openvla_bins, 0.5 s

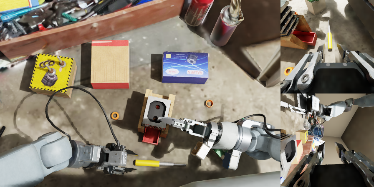R 64 72 953, -95 -25 -18, 17 3 -98, 34. L -17 216 1108, 71 22 67, -6 96 -26, 42. Camera 1177, 0 -26 -97

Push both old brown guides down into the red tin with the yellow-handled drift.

128 128 128 128 128 128 86 137 130 137 129 127 125 106
